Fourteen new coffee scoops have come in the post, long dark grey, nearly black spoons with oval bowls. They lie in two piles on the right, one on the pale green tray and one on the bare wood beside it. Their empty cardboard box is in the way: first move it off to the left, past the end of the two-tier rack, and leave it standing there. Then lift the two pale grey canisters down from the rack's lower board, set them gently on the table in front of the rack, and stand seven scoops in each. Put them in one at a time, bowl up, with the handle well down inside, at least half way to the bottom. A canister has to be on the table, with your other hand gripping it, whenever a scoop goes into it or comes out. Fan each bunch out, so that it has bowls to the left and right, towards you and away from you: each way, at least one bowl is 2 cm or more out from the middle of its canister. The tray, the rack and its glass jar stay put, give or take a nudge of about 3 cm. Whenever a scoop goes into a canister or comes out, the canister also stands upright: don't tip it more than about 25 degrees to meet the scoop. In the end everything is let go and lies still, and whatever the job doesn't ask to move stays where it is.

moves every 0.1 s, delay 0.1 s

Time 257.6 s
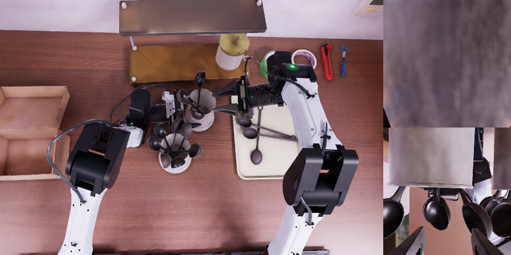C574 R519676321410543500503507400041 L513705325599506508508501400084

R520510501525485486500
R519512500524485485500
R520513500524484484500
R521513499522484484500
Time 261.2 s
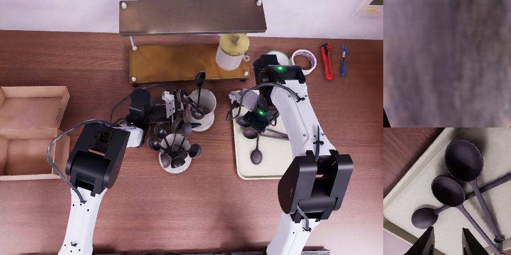C574 R555699310508599486565506576025 L513705325599506508508501400084

R522491497500473485500
R522491497499474485500
R518489498500480488500
R517488498500482489500
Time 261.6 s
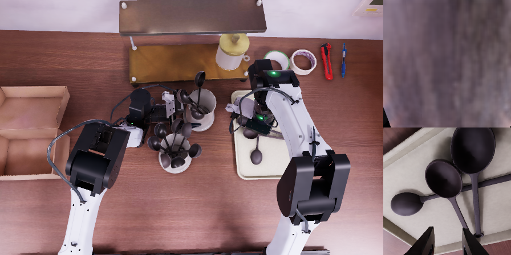C574 R559701309521597487544503590025 L513705325599506508508501400084

R517488498500483489500
R517488498500483488500
R517489498500482488500
R517489498499481488500
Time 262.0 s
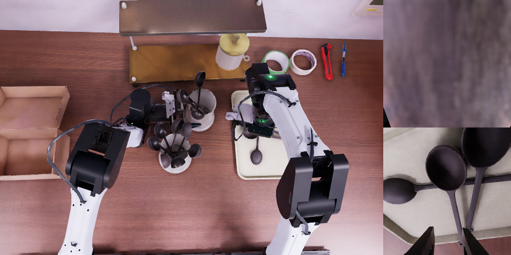C574 R561702308529595488529503596025 L513705325599506508508501400084

R515488499500485490500
R512486500501490492500
R510485500502495494500
R508485500503497495500
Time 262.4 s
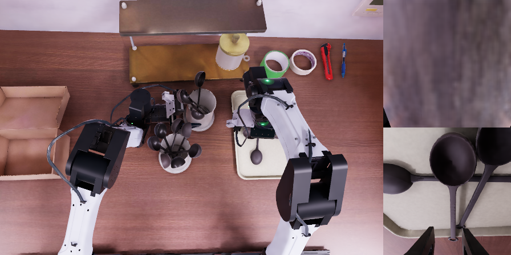C574 R563703307535593489517505598025 L513705325599506508508501400084

R508486500503498495500
R507486500503498495500
R506488501503499496500
R504493500502500498500
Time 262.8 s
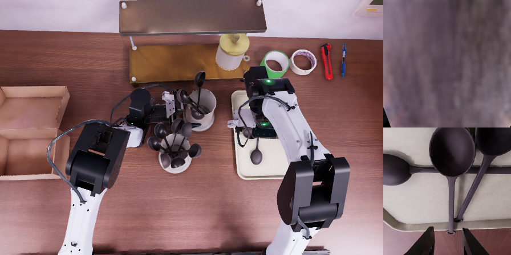C574 R565700308539592492515502599025 L513705325599506508508501400084

R502498499
hold
hold
hold
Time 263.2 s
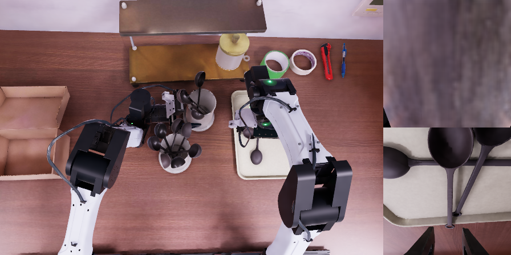C574 R565699307540591493514501599025 L513705325599506508508501400084

R500514499
R500525498
R501529495
R501525495
R500523496
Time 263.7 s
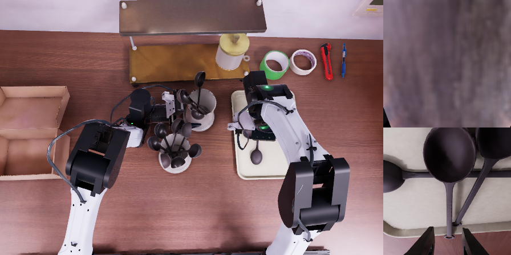C574 R565706307540592495514499599025 L513705325599506508508501400084

R500522497
R501523497496500500500
R501523496496500500500
R501523496496500500500
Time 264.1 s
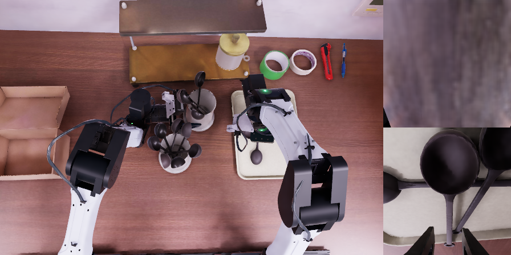C574 R565709307539592497514498599025 L513705325599506508508501400084

R501523495495500500500
R501521496495500500500
R501520498495500500500
R501519500496500500500
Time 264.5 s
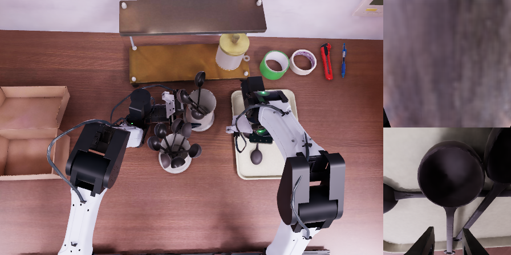C574 R565711307540592496514498599025 L513705325599506508508501400084

R501516500496500500500
R501514500497500500500
R501512500497500500500
R501511500497500500500
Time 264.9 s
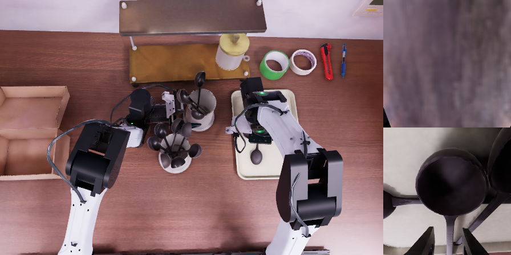C574 R565713307540592495514499599025 L513705325599506508508501400084

R501511499497500500500
R501511499497500500500
R501509500
R501505501
R500501503
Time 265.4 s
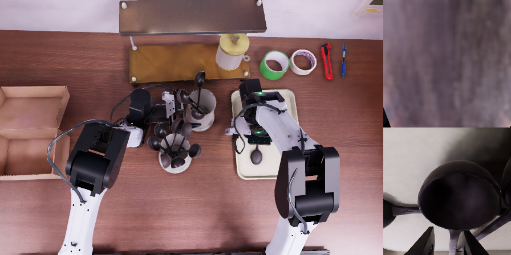C574 R565715307540591493514502599025 L513705325599506508508501400084

R499499503
R499499503
hold
hold
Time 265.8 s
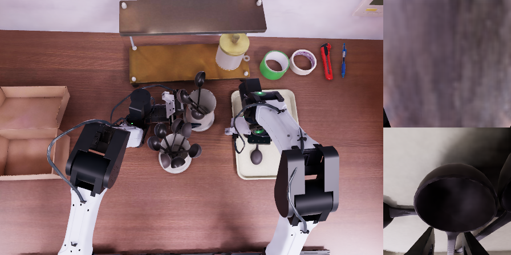C574 R565715307540591493514502599025 L513705325599506508508501400084

hold
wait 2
R500500500500501500474
R500500500500501500474
R500500500500500500489
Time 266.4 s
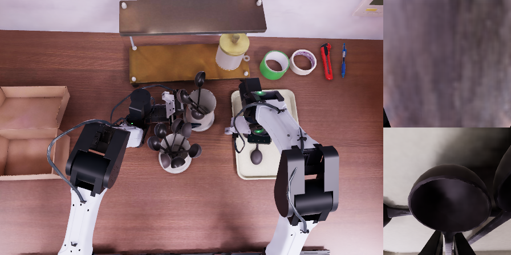C574 R565715308540592493514501599011 L513705325599506508508501400084

R500500499500500500489
R500500499500500500489
R500497500
R500493502
R500487503
R500482503
R500475501
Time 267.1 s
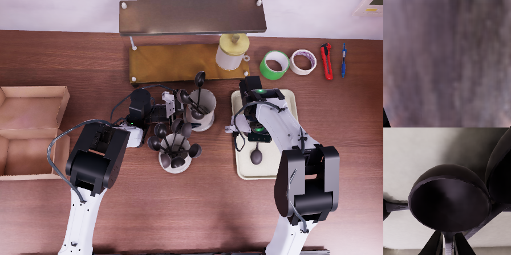C574 R565714308540591493514502599011 L513705325599506508508501400084

R500468501
R500463501
R499458501504500501490
R499465502505500501490
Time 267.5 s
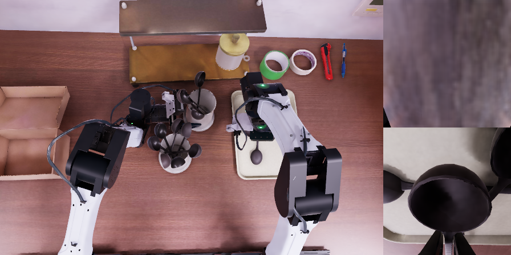C574 R565708307540591489514506599011 L513705325599506508508501400084

R499474504506500501490
R499484502504500501490
R500487500503500500490
R500487500503500500490
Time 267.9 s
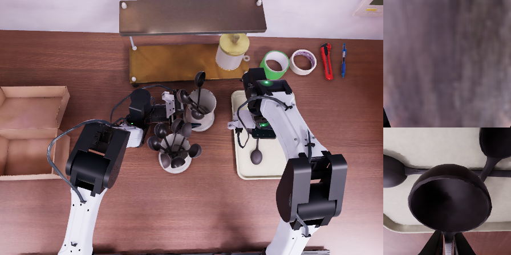C574 R565703308540591491514504599011 L513705325599506508508501400084

R500487500503500501490
R500488501503500501490
R500491500
R499497500
hold
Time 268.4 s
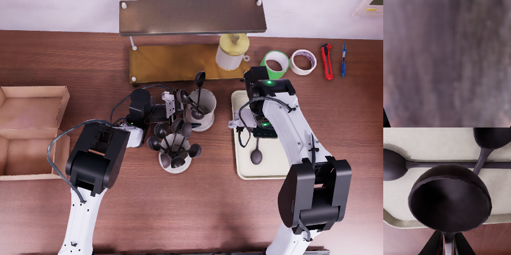C574 R565700308540592494514501599011 L513705325599506508508501400084

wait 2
R497495502503503504490
R493489505507505508490
R489481508512508513490
R487475511515511517490
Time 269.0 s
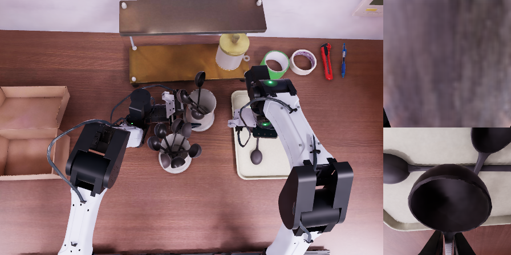C574 R564699308535593496515499599011 L513705325599506508508501400084

R485474512516512520490
R483476512515512521490
R479477513514511522490
R477477512513511523490
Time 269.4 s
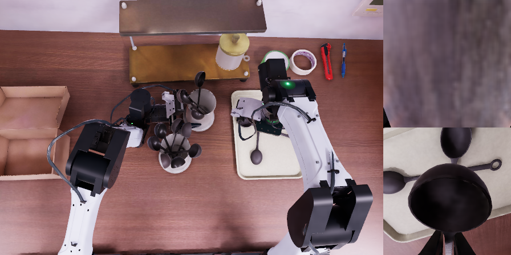C574 R560690311519598509526486595011 L513705325599506508508501400084

R475476513513510524490
R474474513513510525490
R471473513512509526490
R469473512511508527490
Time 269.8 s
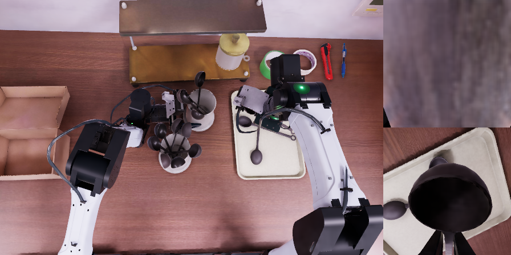C574 R553681315499597523538479590011 L513705325599506508508501400084

R465473511510507528490
R463473510509506528490
R460473509507504529490
R457475507505503529490
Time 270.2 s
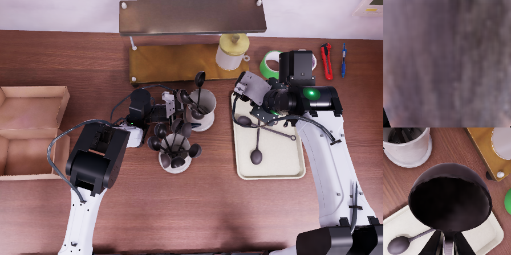C574 R543670321475588540550477583011 L513705325599506508508501400084

R452475506504501530490
R449474505503500530490
R443473503502497530490
R441474501501496530490
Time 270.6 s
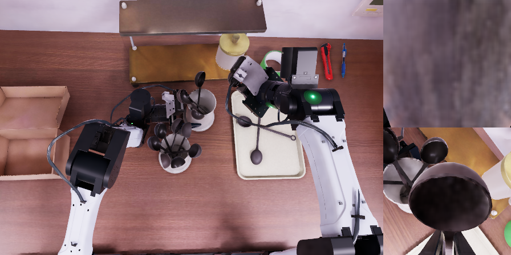C574 R532661326456575548556481581011 L513705325599506508508501400084

R440474501499494530490
R440475499497493529490
R451494498495493523490
R462515498493494517490
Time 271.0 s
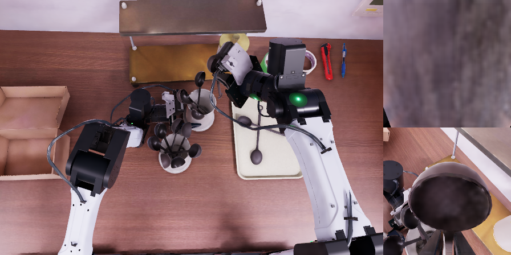C574 R515650329434555551555489583011 L513705325599506508508501400084

R477542497490496509490
R487558497488498503490
R492565498488499500490
R494565499489499498490
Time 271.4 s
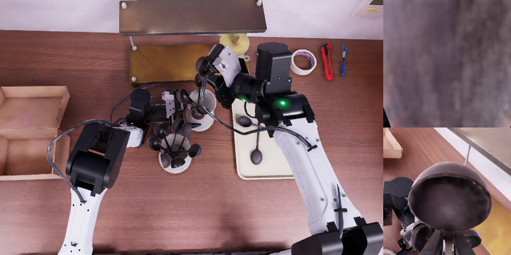C574 R508655329428550548553495585011 L513705325599506508508501400084

R494550498491499498490
R495546498492499498490
R495542499495499498490
R496545499494499498490
